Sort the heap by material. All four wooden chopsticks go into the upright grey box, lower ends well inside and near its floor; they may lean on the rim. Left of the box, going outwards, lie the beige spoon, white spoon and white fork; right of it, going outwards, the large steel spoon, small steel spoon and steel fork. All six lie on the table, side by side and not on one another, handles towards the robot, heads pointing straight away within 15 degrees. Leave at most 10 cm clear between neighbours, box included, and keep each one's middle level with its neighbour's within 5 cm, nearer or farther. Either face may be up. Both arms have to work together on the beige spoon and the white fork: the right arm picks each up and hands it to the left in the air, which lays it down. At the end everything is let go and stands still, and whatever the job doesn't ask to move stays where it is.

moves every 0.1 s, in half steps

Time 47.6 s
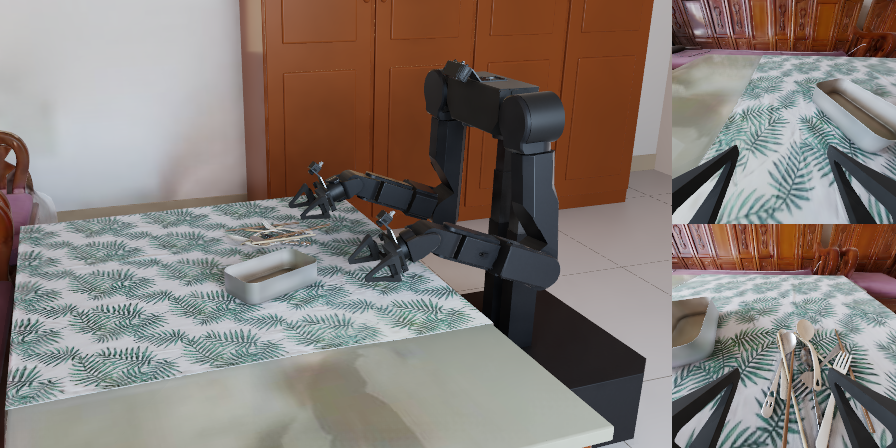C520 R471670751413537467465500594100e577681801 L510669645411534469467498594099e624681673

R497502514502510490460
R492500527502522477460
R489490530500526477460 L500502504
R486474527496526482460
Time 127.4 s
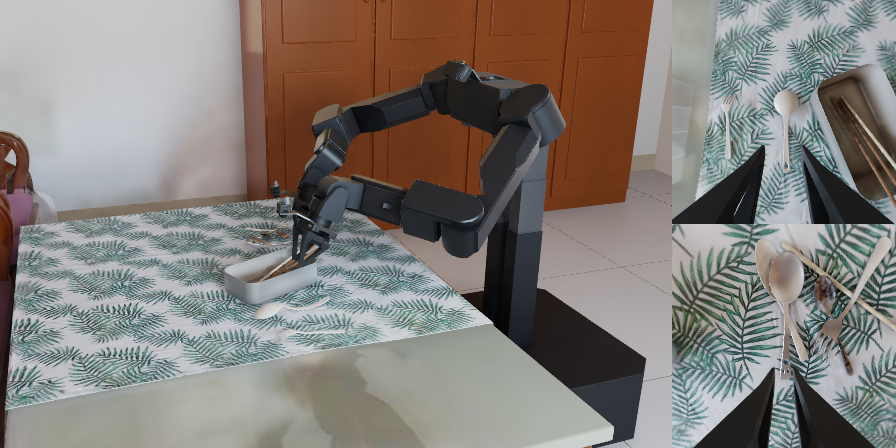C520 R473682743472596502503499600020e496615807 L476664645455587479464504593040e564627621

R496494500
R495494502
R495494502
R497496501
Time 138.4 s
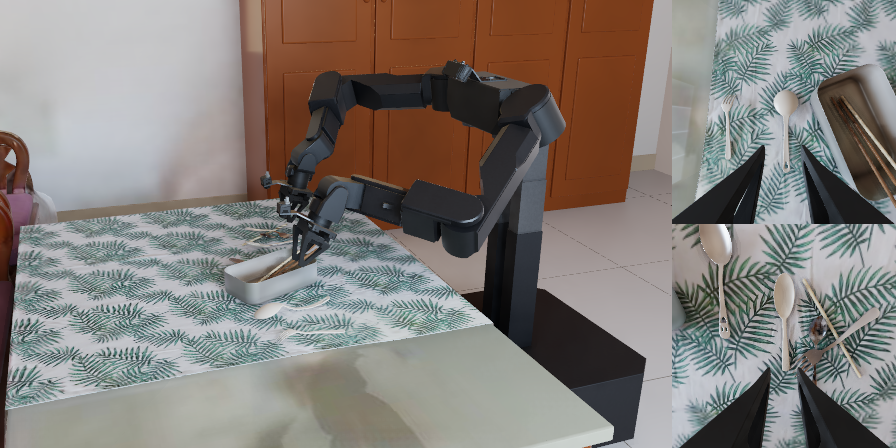C520 R466676749474596489462500593030e496592815 L476664645455587479464504593040e564627621

R503522510
R500522511
R497518508
R497520508
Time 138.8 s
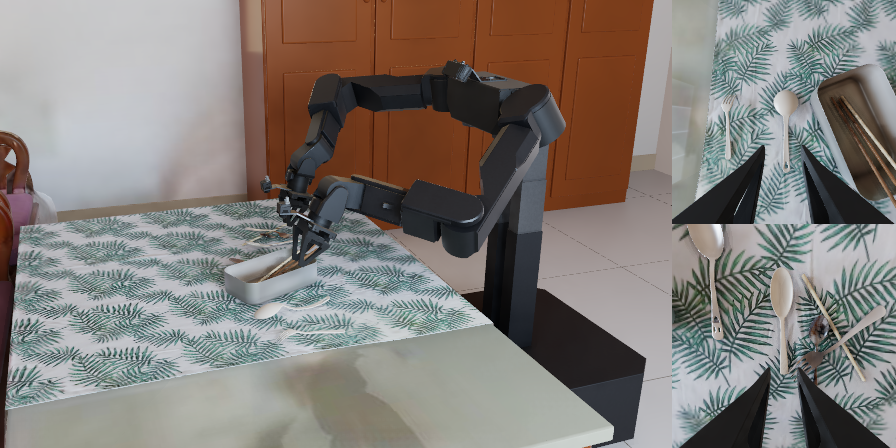C520 R466680749474596489463500593030e496594815 L476664645455587479464504593040e564627621

R500520506
R502514505
R503508503
R501504503
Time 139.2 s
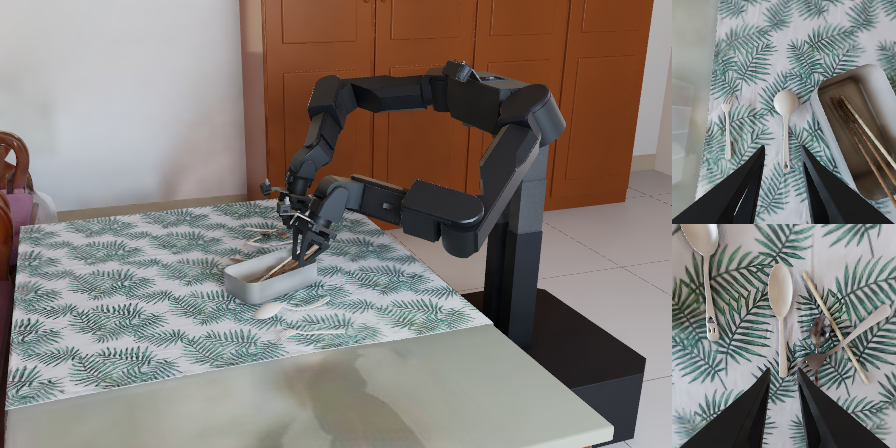C520 R466681750474596489463500593030e496595815 L476664645455587479464504593040e564627621

R500504504
R500504504
R501502503
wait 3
R497528497500496500500
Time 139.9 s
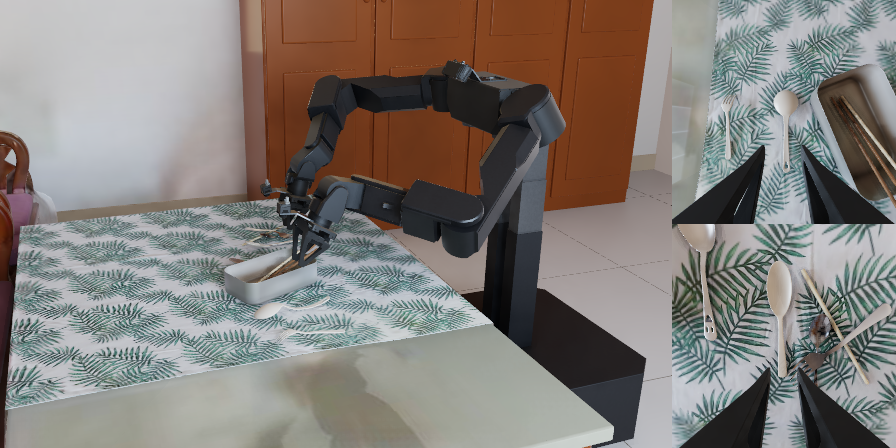C520 R466682750474596490463500593030e496595815 L476664645455587479464504593040e564627621

R493558491500492500500
R499556497
R501540503
R492522499
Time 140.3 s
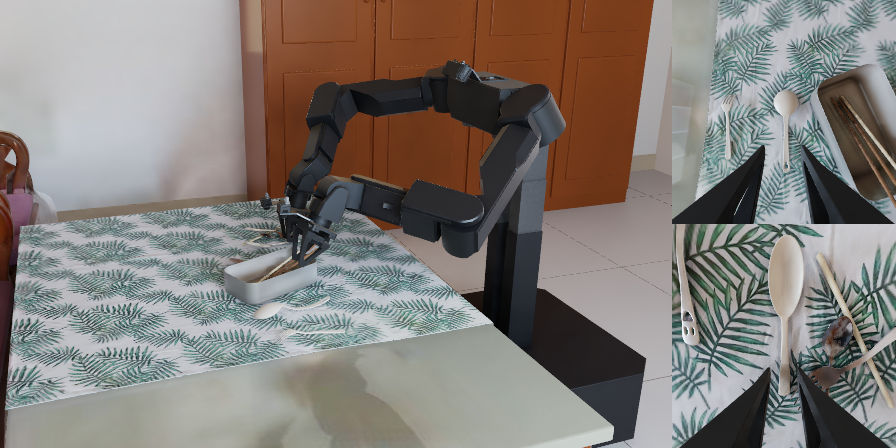C520 R466691749475596489459500591030e495600812 L476664645455587479464504593040e564627621

R490518498
R499518497
R501508498
R501504498
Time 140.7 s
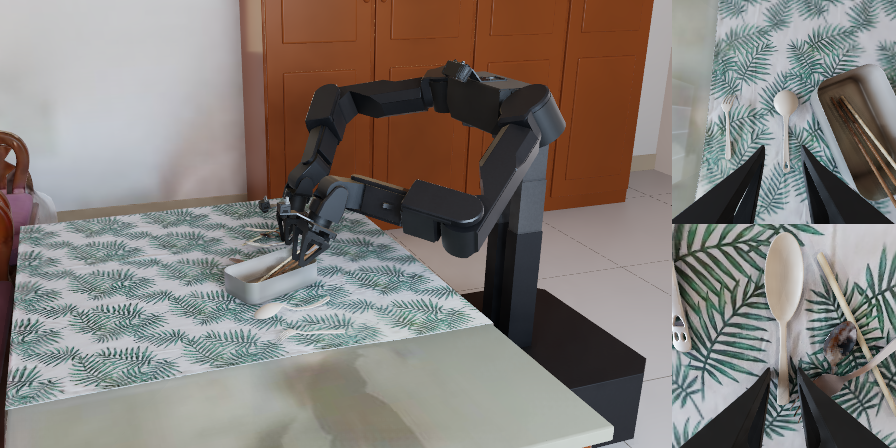C520 R465693749475596489459500591030e495602811 L476664645455587479464504593040e564627621

R501504498
R500504500
R501504498
R500504500
R500504500500500500471
R501504498500500500471
R499504502500502500484
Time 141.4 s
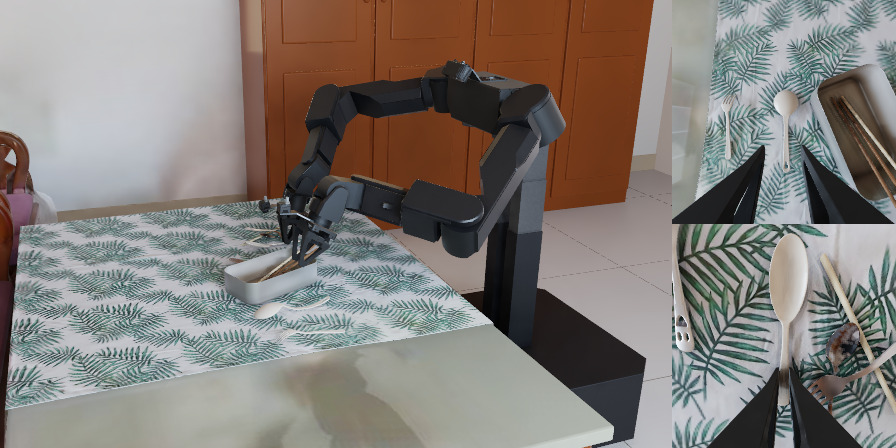C520 R465693748475596488459500591011e495602811 L476664645455587479464504593040e564627621

R500504500500502500491
R500504500500502500491
R500504500500500500491
R500496496
R497488490
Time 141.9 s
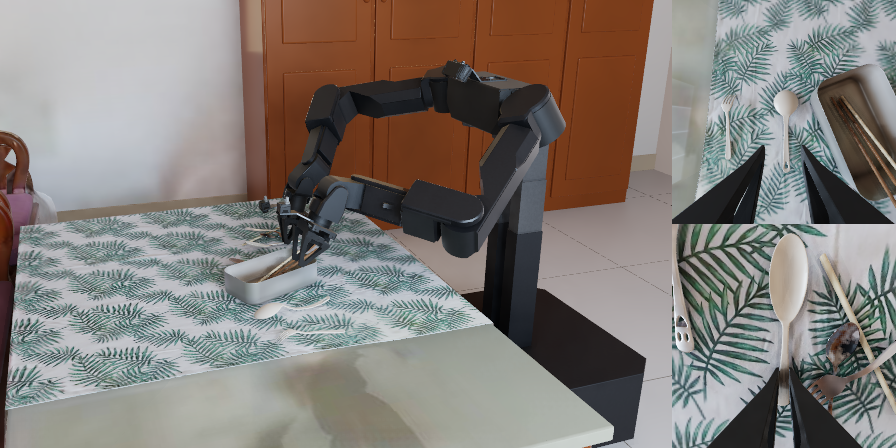C520 R465693748475596489459500591011e495602810 L476664645455587479464504593040e564627621

R492480480
R488470470
R493450474
R495430483
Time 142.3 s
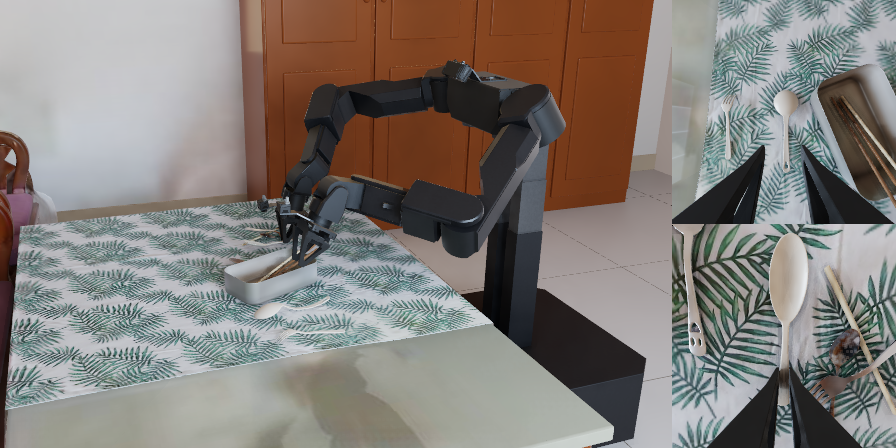C520 R464689745475596491459498591011e494600808 L476664645455587479464504593040e564627621

R505408491
R518398498
R514426497
R507460492
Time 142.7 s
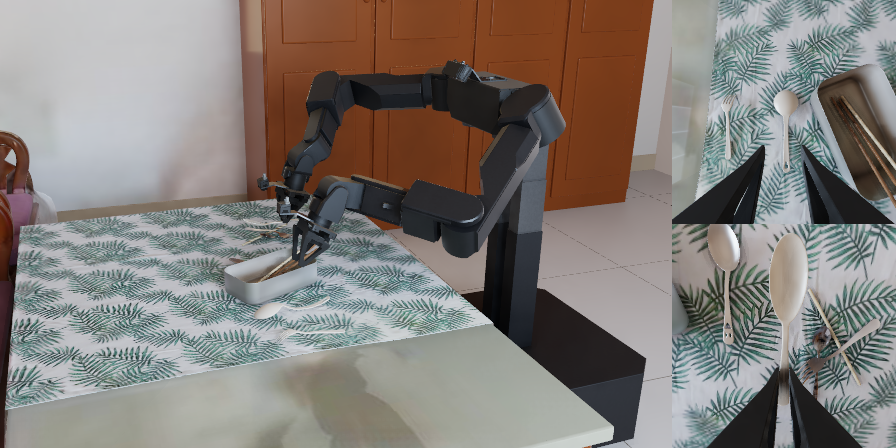C520 R464676745473596490459498591011e494592811 L476664645455587479464504593040e564627621

R508486495
R510492495
R510492497
R505492498
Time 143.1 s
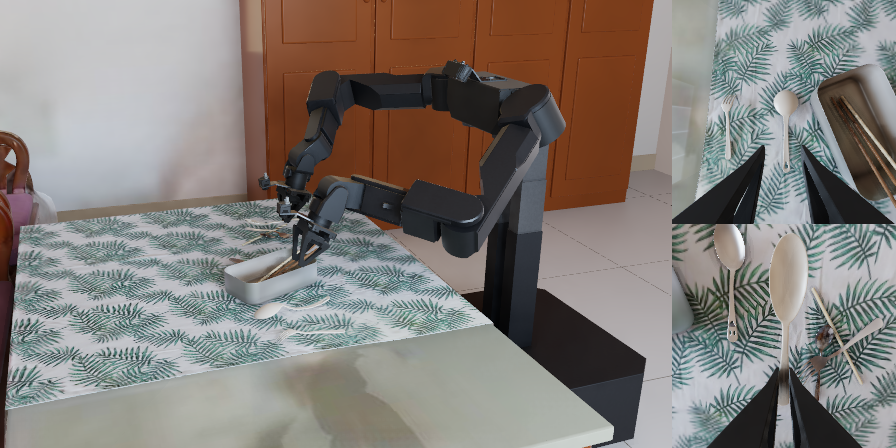C520 R465675745474596489458499591011e495591811 L476664645455587479464504593040e564627621

R502494501
R500496500
hold
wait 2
R508492484486500493491 L503498516515500506500
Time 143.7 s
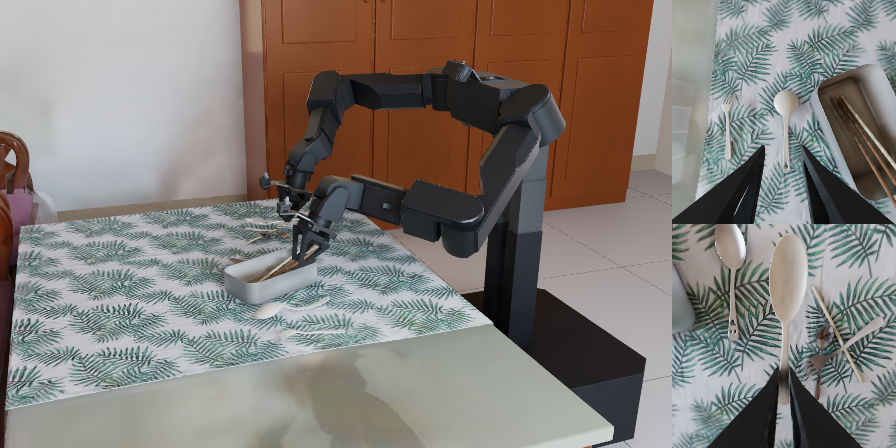C520 R466675745474596489458500591011e495591812 L476664645455587479464504593040e564627621

R517486466471500487491 L507494532530500511500
R516482463464502487491 L514494543540502513500
R525496467466500483491 L522510544541502511500
R524494464465500485491 L522508540538502512500
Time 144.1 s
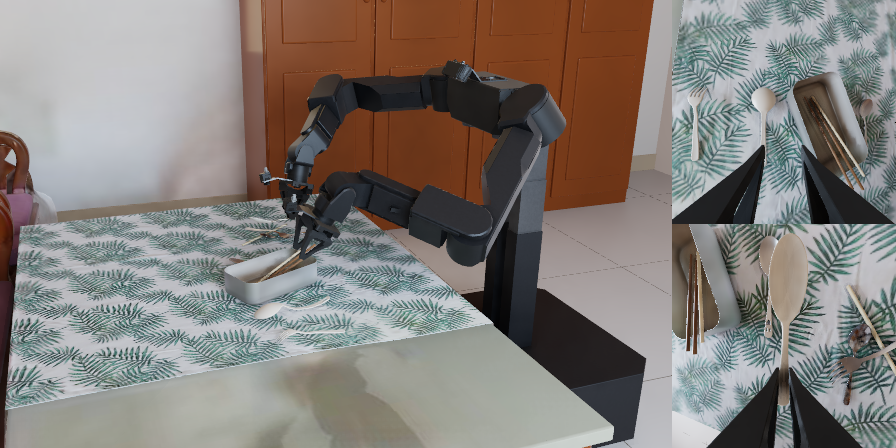C520 R470670736485592464460528587011e498596819 L477661652445584502465476591040e570634622

R520490463467500486491 L519502541538502512500
R519492465467500486491e518556528 L516500542538502514500
R517494466467502486491e520566527 L515500546539502514500
R519498466466502483491 L517502551540502513500
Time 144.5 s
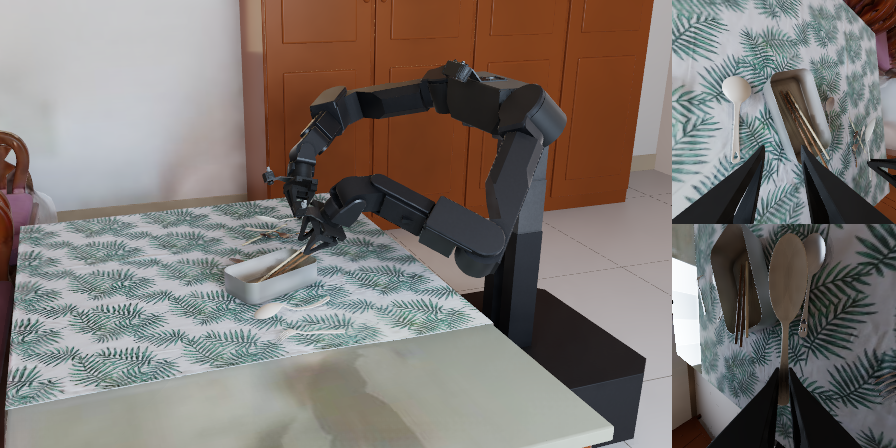C520 R475667727496581441462553576011e501605824 L479660659437575523470450581040e577644624

R514494469466502483491 L516502549540502513500
R507492469467504486491 L515500546540502513500
R508496473468504484491e524574511 L516500544540500513500
R511498470468502482491e530586507 L518500545540502513500
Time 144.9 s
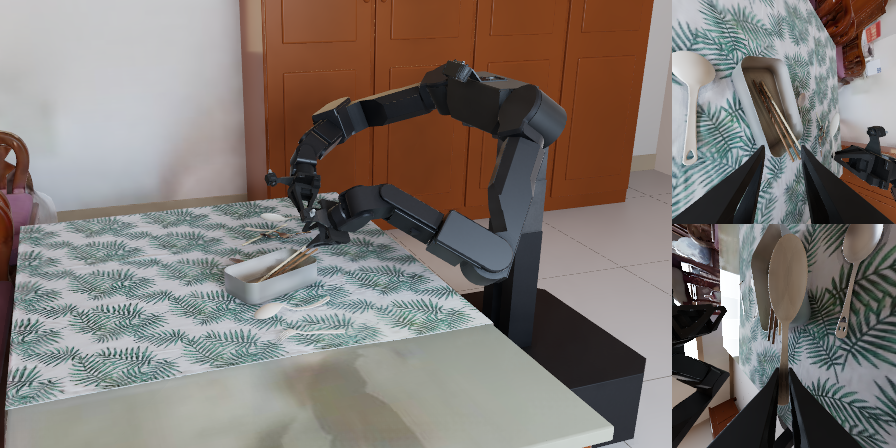C520 R479663720504563423469574560011e504614827 L481658668431559542478427565040e583655631

R511500464466504483491 L518500545540502513500
R517496455466502483491 L517502540538500512500
R517494455466500483491 L516502542538500512500
R515498459468502484491e532590478 L516502542541500511500
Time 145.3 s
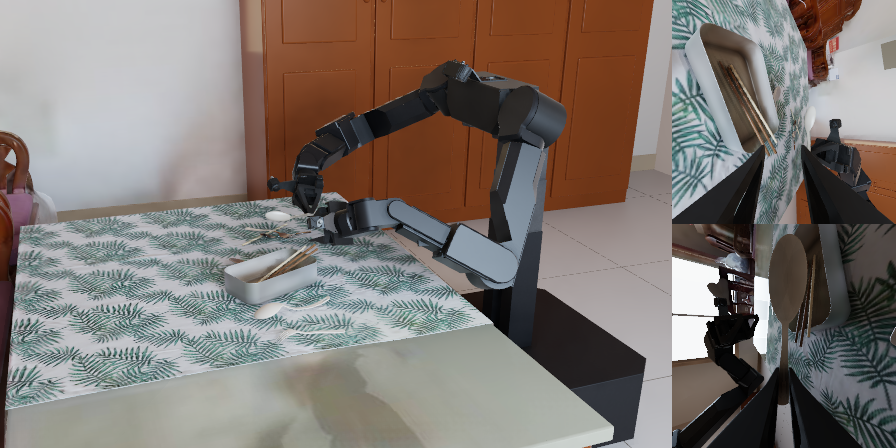C520 R483659712510542410477589539011e509626826 L483656676427539556487411544040e589665640

R515500459466502481491e540602472 L516502542541500511500
R518500458466502483491 L517504536537500509500
R510504467475502487491 L515508529531500507500
R503502475481502489491e531562473 L511508521524500505500
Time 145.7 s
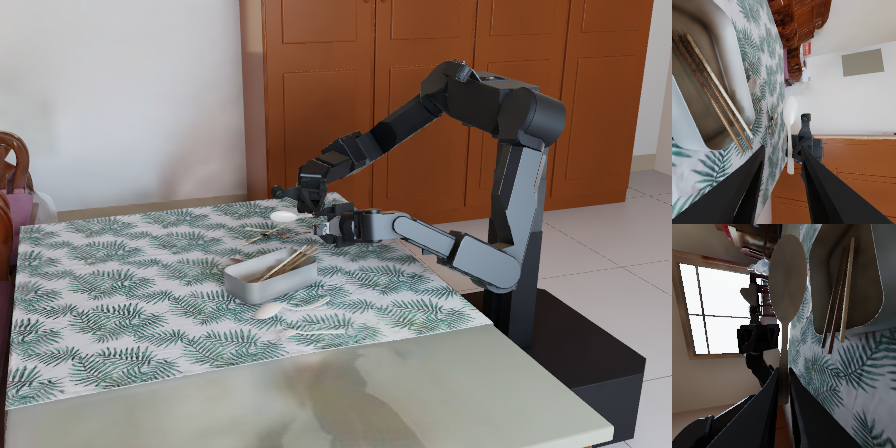C520 R487656705514520403485597518011e514640822 L485654683425518564496403523040e593672650

R501508485488502491491e532560476 L508512514515500501500
R505510481488504491491 L507512511513498500500e513518535
R503512486492502493491 L507512511515498501500e514518537
R500508487490502492491e529548472 L509512516516500502500
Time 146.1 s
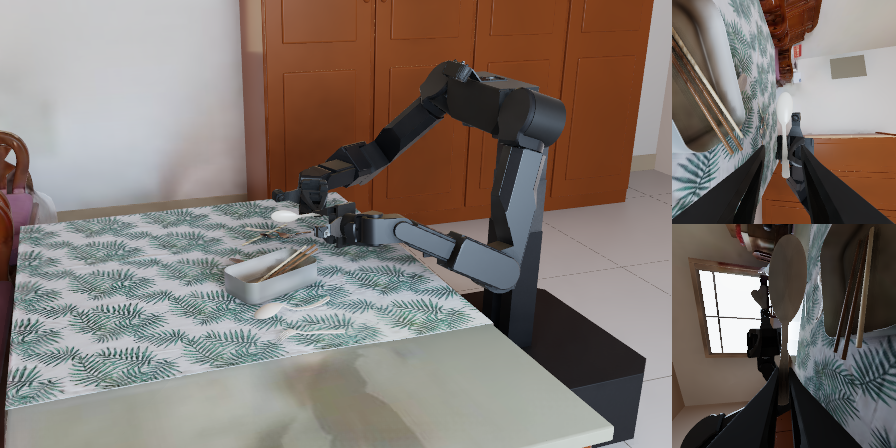C520 R488655703514513402489599511011e518647819 L486653685425511565499401516040e594674655

R504510482490500492491e538558467 L510516514515500499500
R508510477488502491491 L509514510515500499500
R507510481490502492491 L508512514516500502500
R498512493495502496491e524530481 L505514508511500500500
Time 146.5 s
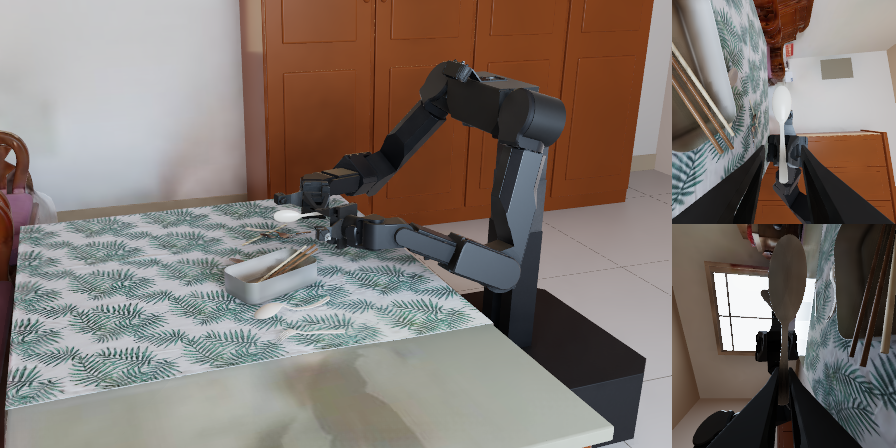C520 R489653700515503401492600502011e523655814 L486652688425503566502400506040e596676659

R498516495e521526484 L505518504506500496500
R498514493 L504514500
R500514496 L504512500
R499514497 L504512500
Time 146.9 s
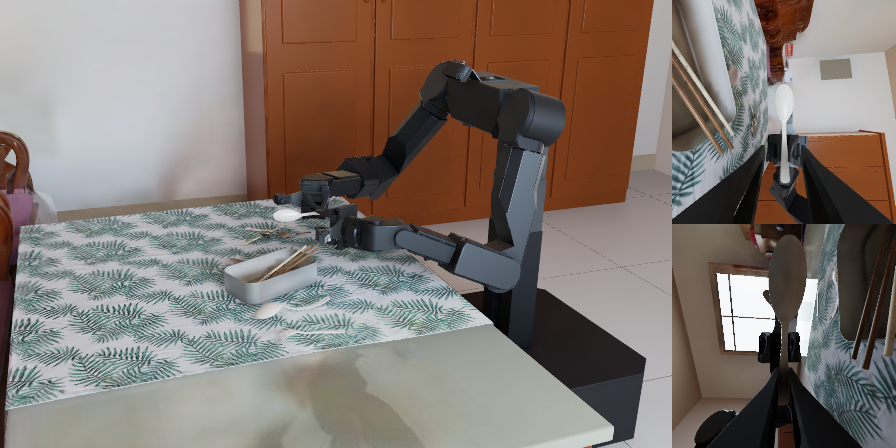C520 R489653700515502401493600501011e525657813 L486653688425502566502400506040e596676660

R499516497 L504512500
R501514498 L504512500
R501508496 L504508501
R501504498
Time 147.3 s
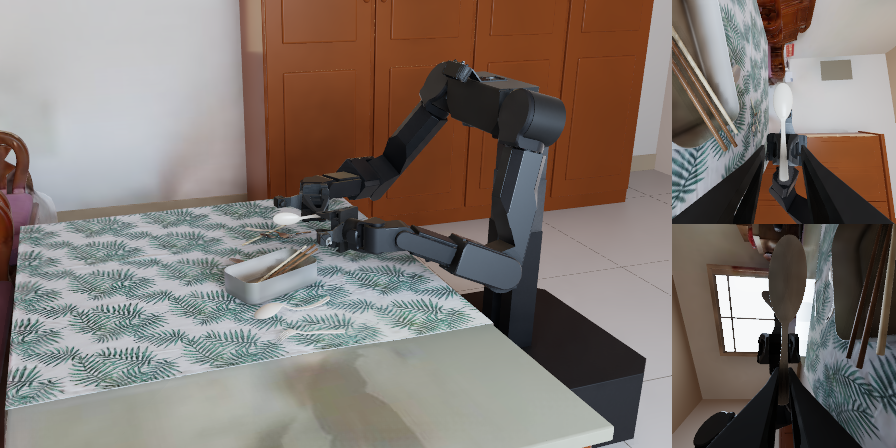C520 R489655700514503401494600502011e525658812 L487654688425503566501400505040e597677661

hold
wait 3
L483502517
L469502531
L469500531
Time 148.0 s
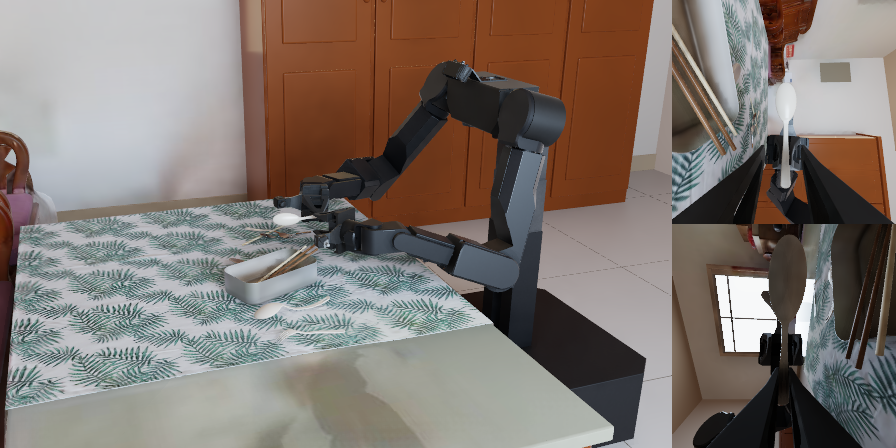C520 R489655700514503401494600502011e525658812 L485656691425502566499400502040e595677663

L470494529
L467486520
L466482524
L473482520
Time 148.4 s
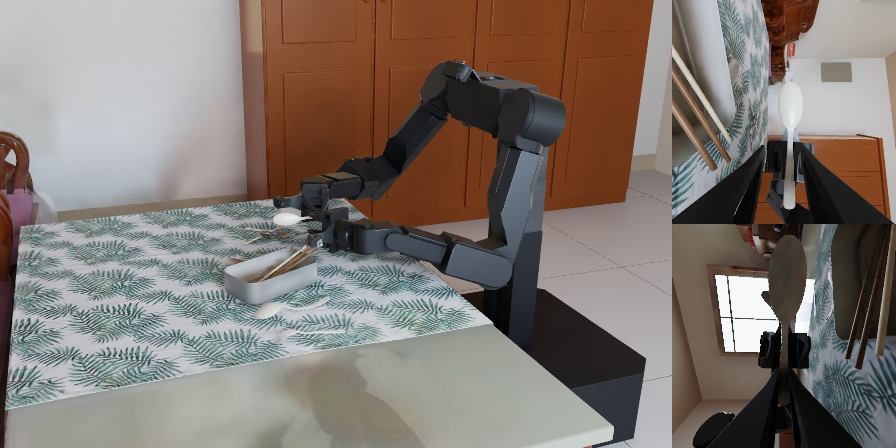C520 R489655700514503401494600502011e525658812 L481657695425502566498400502040e592677666

L477484515
L477484511
L476484513
L476482514
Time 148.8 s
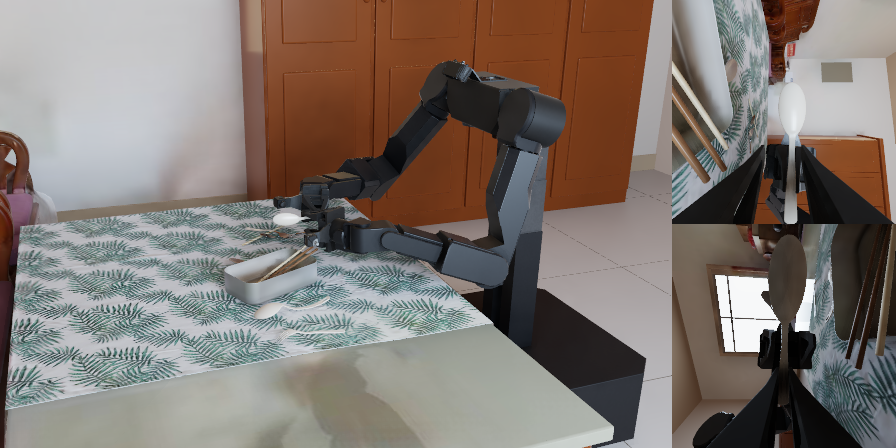C520 R489655700514503401494600502011e525658812 L479658697425503566498400502040e590677667

L476482514
L479482511
L485482507
L488484504
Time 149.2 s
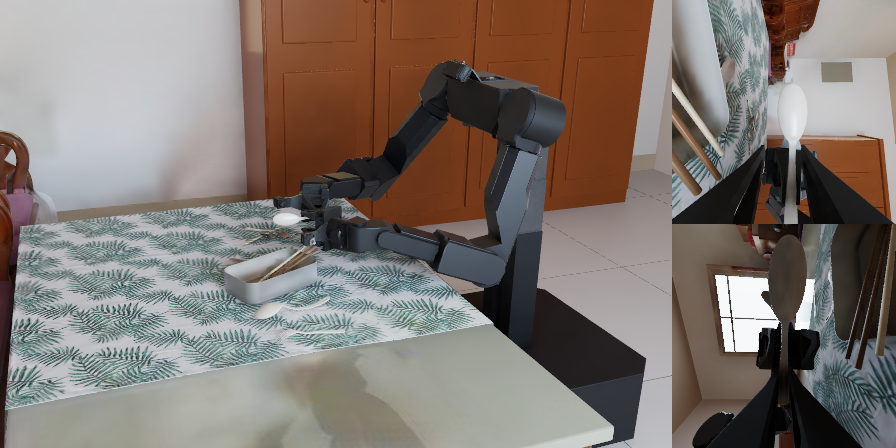C520 R489655700514503401494600502011e525658812 L478658698425502566498400502040e589677667

L489482502496500505460
L488482504496500505460
L490484505497500503474
R503494499 L493490502497500501493
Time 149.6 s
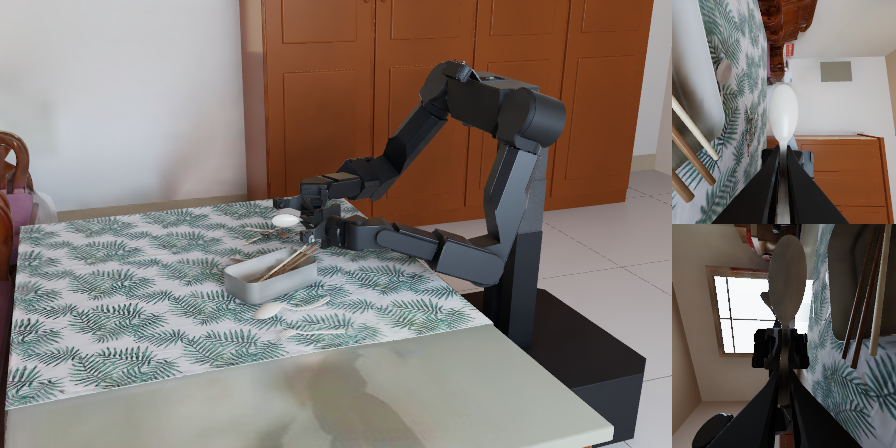C520 R488656700514503401495600503011e525658812 L477656698425502566500400502008e588676667

R503494499 L496492500497500501493e493494489
R503496499 L496492500499500502493
R505496498 L498494499
R508498496
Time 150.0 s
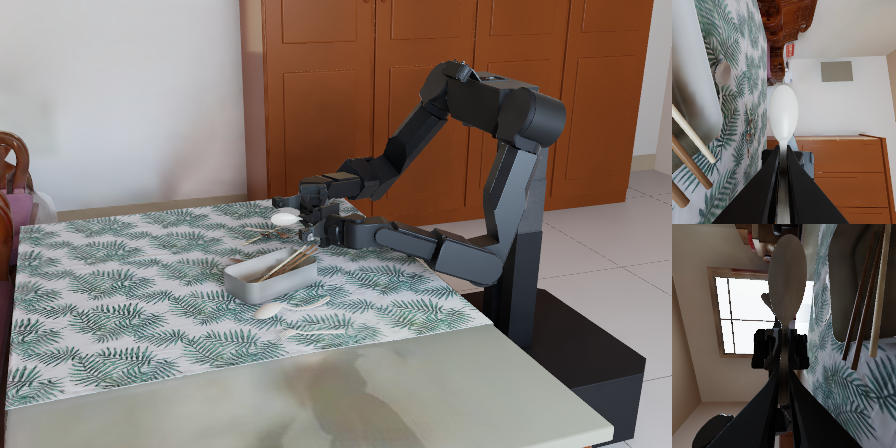C520 R488656700513503401494600502011e525658812 L476656699425502566500400504008e587676667

R508498496
R508498496
R508500496
R507500498
R507500498
R505498498
R505498498
R505498498
R504498500
R504498500
R505498498
R504498500
R504498500
R504498500
R504498500
R504498500500500500518
R504498500500500500518
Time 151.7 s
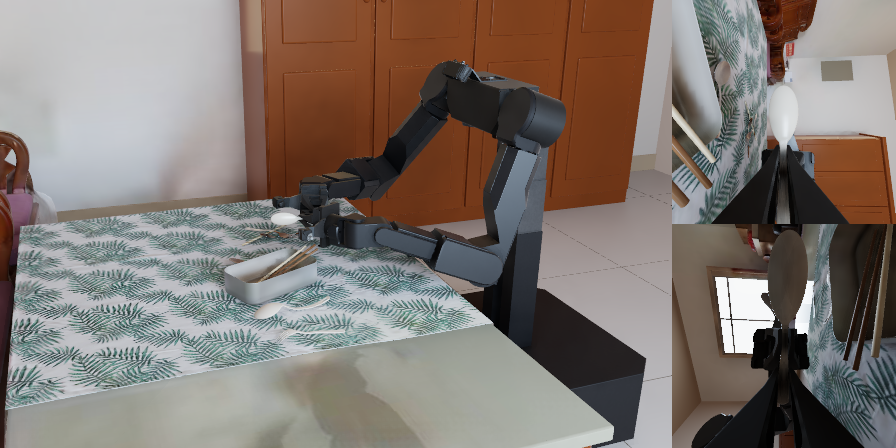C520 R488655700513503401494600502012e525658812 L476655699425502566500400504008e587676666

R504498500500500500515
R485502507 L504506501
R482504508 L504508501
R485504507 L504508501
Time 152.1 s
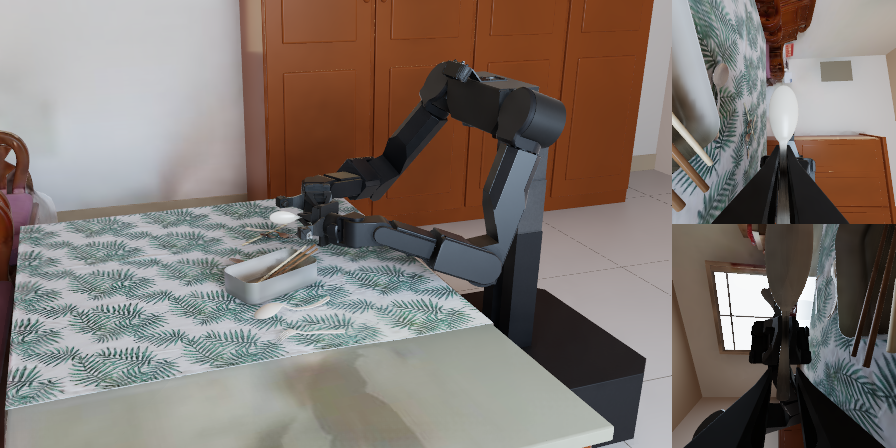C520 R491655699516503401493600502027e525658812 L476655698425502566501400504008e586676666

R487504506 L504508501
R485506535 L504506501
R482506561503502499500 L502504501
R479508573505504498500e530506541
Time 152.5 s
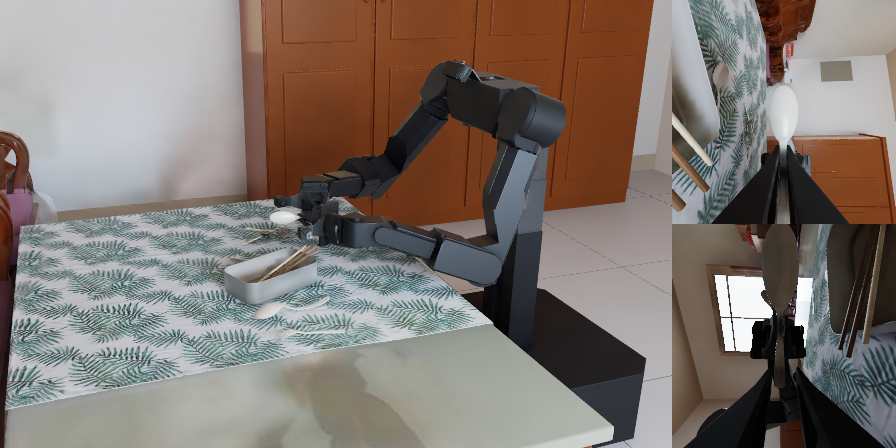C520 R488656706515504401495600504027e527657816 L476655698425502566501400504008e586675665

R471506568520510499500e525500537 L503512475483500494493
R472502552529516498500 L502522449468500488493
R477492545532512501500 L500518430459498489493
R467494554533514504500 L492494429460500494493
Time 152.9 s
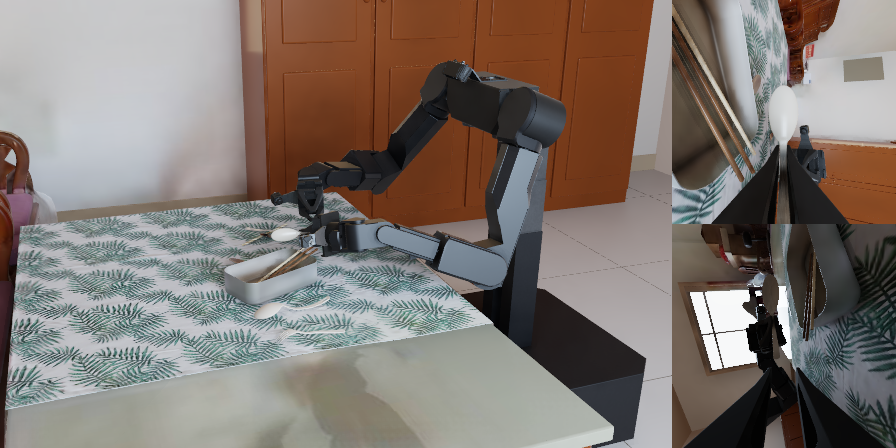C520 R483661717506525403503597525027e529655823 L477662689425522563490403522008e587672656

R461490549533514504500e486474520 L494490440462502494493
R469492544533512502500e488482510 L495500438460500494493
R468488540529514502500 L496506435460500492492
R468488540531512503500 L496504437460502492493
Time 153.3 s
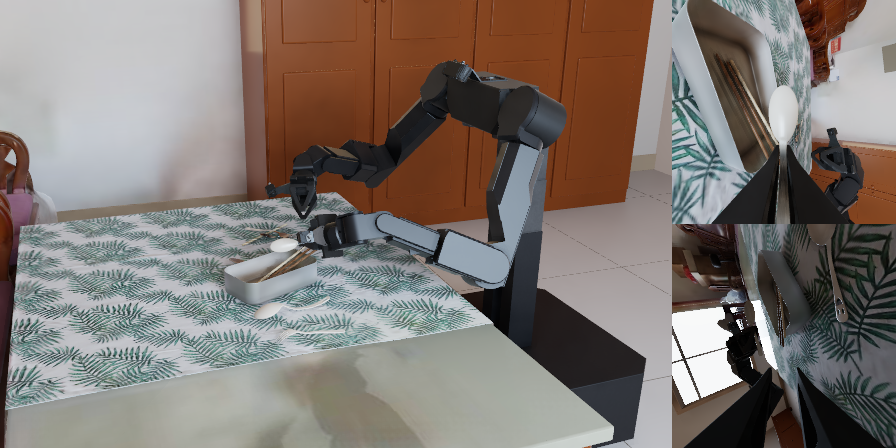C520 R477664727498548412510588547027e526650826 L477665677428543555483413547008e585665644

R463494548535514502500 L493502433459500491493
R466500547538512501500 L495506432459500489493
R470500542536510500500 L494510434462500488493
R467500543535512502500 L493512431462500488493
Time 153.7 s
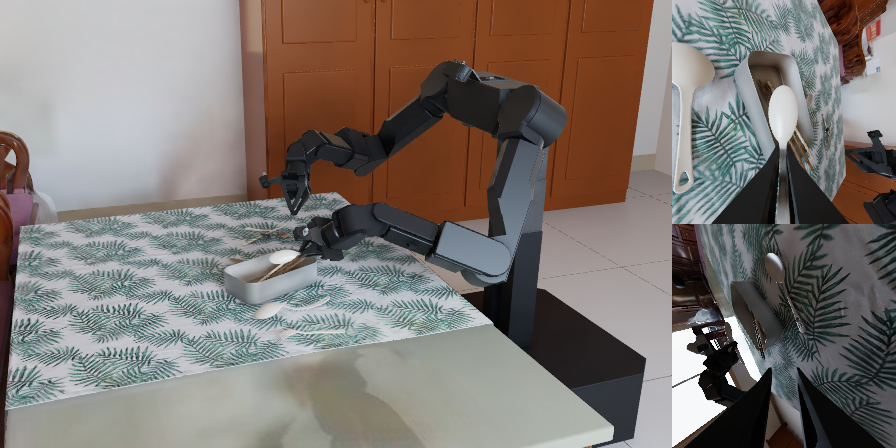C520 R470666737491569428519572567027e519641828 L477668664433562540477431568008e583657633

R466502547536514500500 L494510430462500488493
R466506545537514499500 L495510428460498487493
R462506546537514499500 L495510428460498487492
R460508551537514497500 L495510432462500488493e484462475
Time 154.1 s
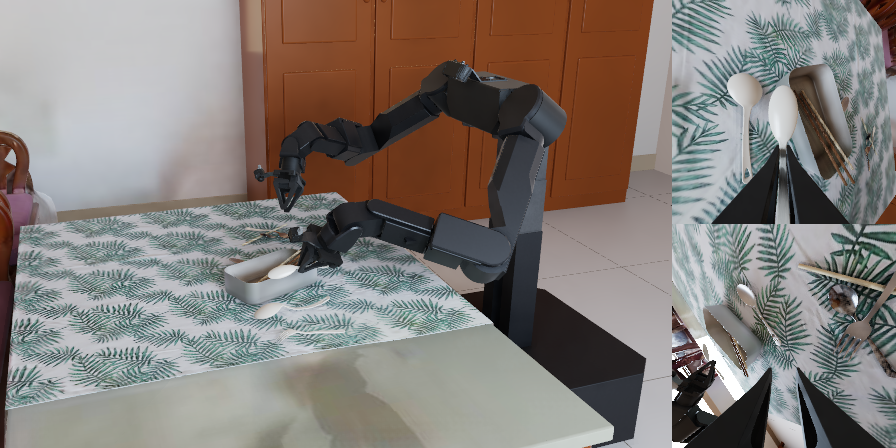C520 R465667744486583446526556579027e514634828 L477672653439575524471451582008e580649627

R460510556537516497500 L496512430462500488493e485466477
R458510557537516497500 L496514430464498489492
R459510553537516497500 L495512426460498487493
R458510557539516497500 L495508426462498488493
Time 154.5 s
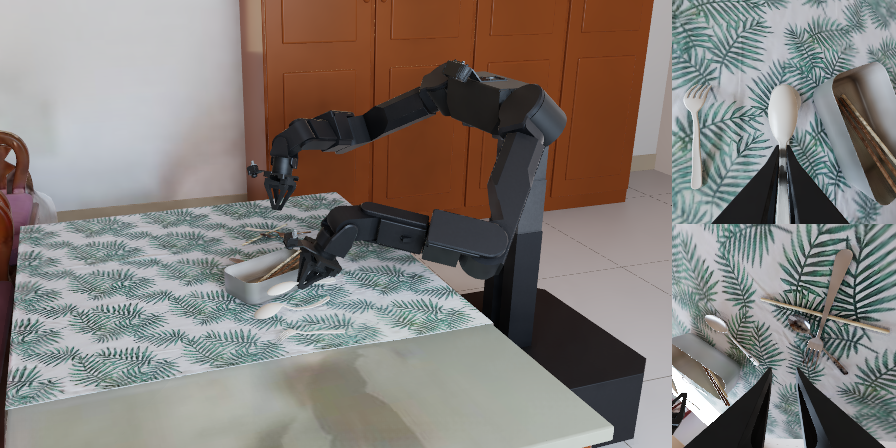C520 R458670756486595474538530587027e506623824 L477677638447585499467480592008e577643623

R459510553537516497500 L495510432462500488492
R459510553539516497500 L497516433460500487493
R464514546537516497500 L497530450475498493493
R469516533531512497500 L497536467491498497493
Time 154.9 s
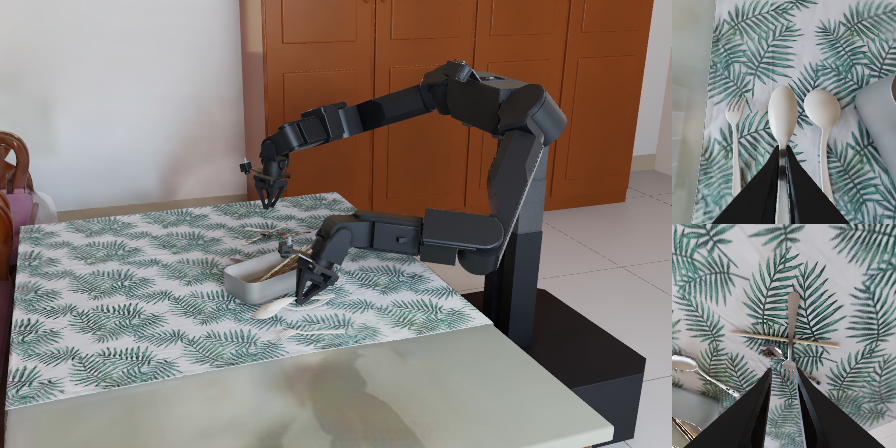C520 R452673766487599497548509587027e501614819 L477681629452586482467501594008e575639621

R477514523522510498500 L502532477
R483516517513506500500 L503520491
R486518508 L503510499
R492522504 L504506501
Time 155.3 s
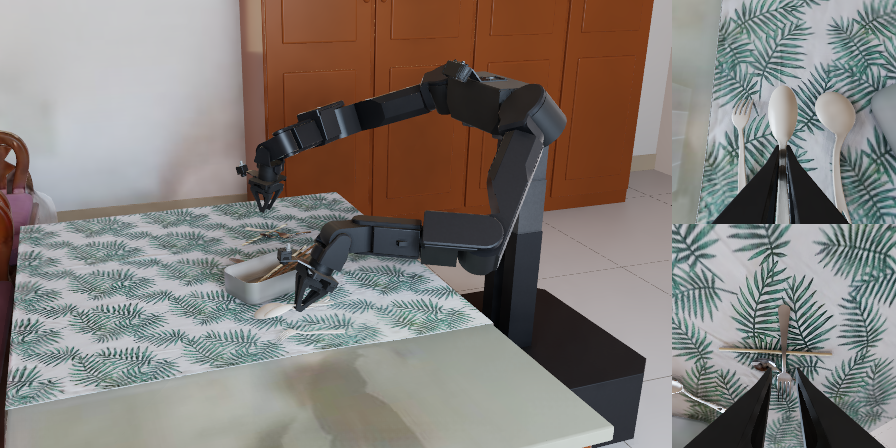C520 R449676770488599507552500586027e498613815 L477684625452585480465503594008e575639621

R496522500 L502506501
R497520501 L503506503
R494512500 L503506503
R494514500 L502506501
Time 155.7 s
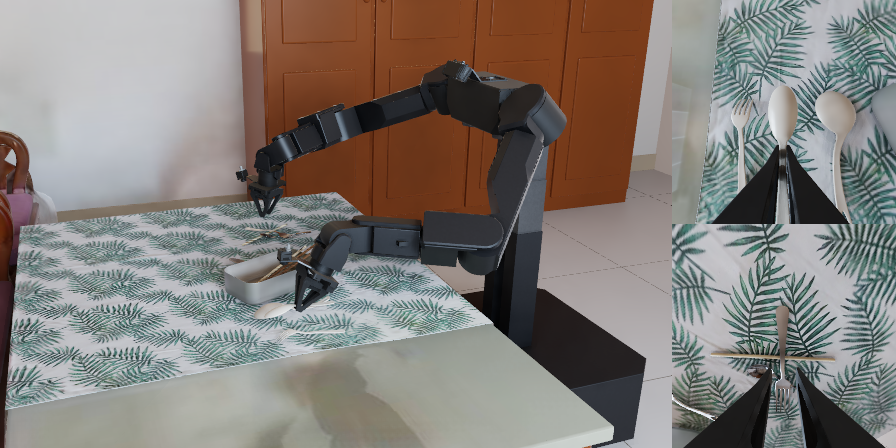C520 R449680770489599508552499586027e499615815 L477684625452586480466503594008e575639621

R494516498 L502506501
R496512499 L502504501
R496504499 L502504501
R494498498e497492497 L502504501
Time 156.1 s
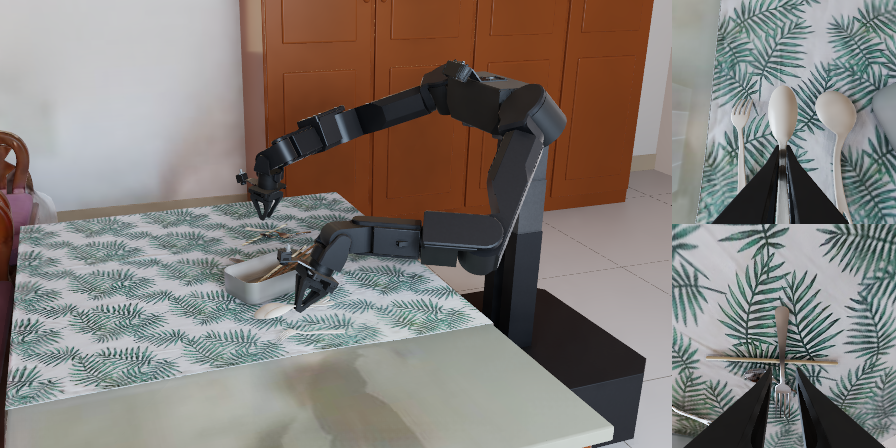C520 R449682771488599508552499586027e499616815 L477684625452586480466503594008e575639621

R494498498 L502504501
R499496497
R496494500
R494494500
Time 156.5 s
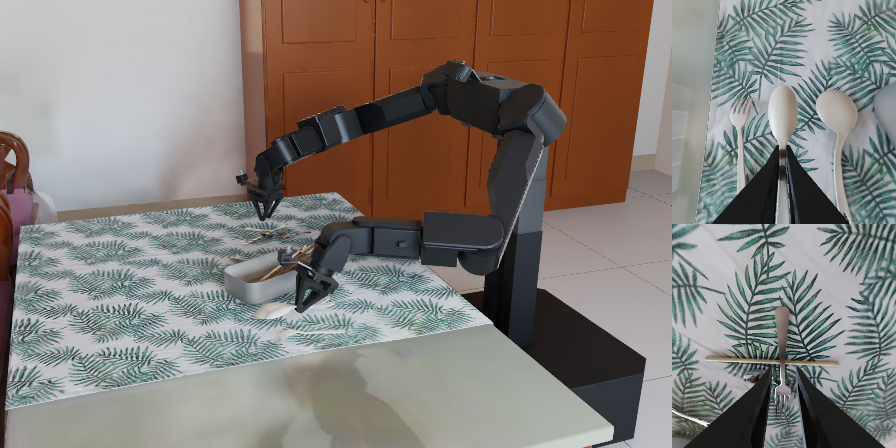C520 R449683770488599508552499586027e499616815 L477684625453586480466503594008e575639621

R496496500
hold
hold
hold
R496528499 L503520503504500500493
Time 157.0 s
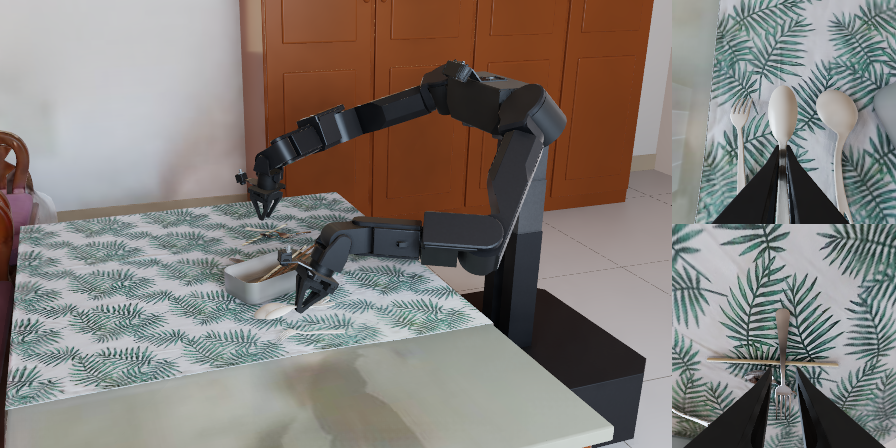C520 R448682770487599508551500586027e499616814 L477685625452586480466503594008e575639622

R494556498500502500500 L504540506509500499493
R503562499 L507546505508498496493
R511556500500504494500 L503534503
R503528503 L494506500
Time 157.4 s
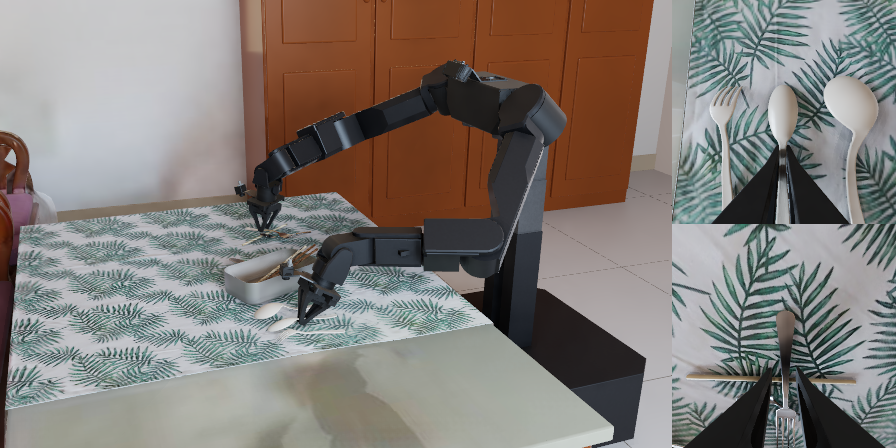C520 R447691770488599509552499585027e500621812 L478692626454587482466501594008e576641623

R499516502 L496498500
R502512501 L496498500
R504512500 L496496500
R505508498 L497496501
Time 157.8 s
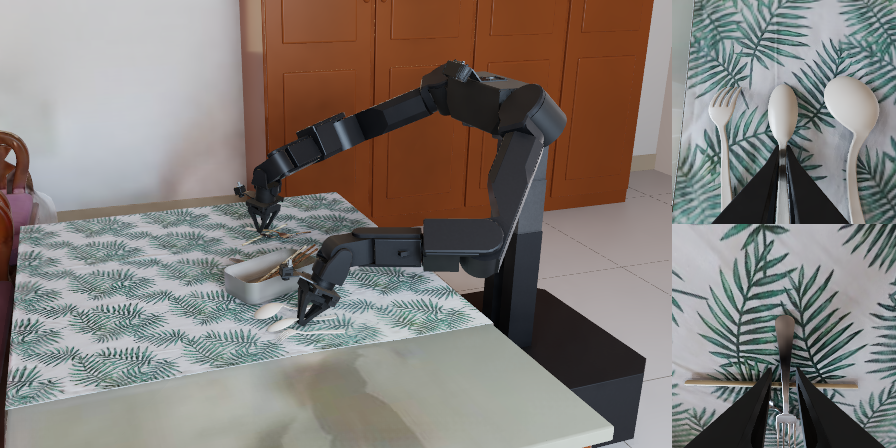C520 R447692771488599509553499585027e500621811 L478692626454587482466501594008e575641623

R505506498 L496496500
R505506498498500499474 L496496500502500501527
R505508498498498499474 L497496503502500501527
R505506498500498500487 L497496501501500503522
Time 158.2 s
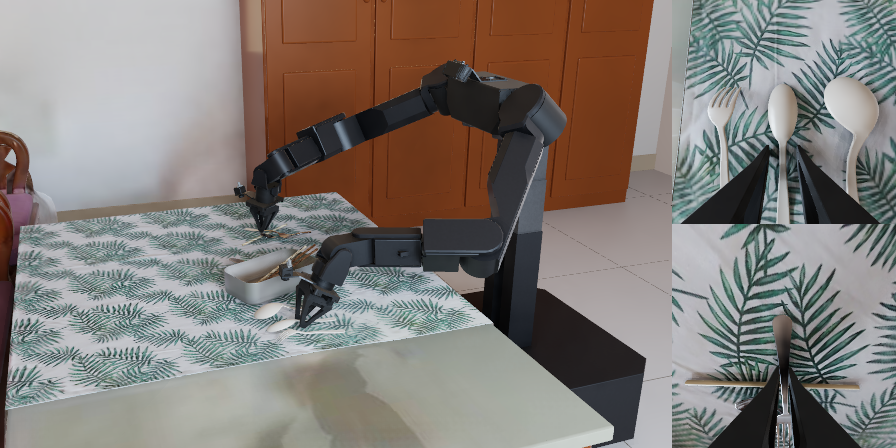C520 R447692770488599508553500585010e500622812 L478692626454587483466500594030e575642623

R504506500500500500492 L497496501
R504506500500500500492
R504506500501498498492
R504506500
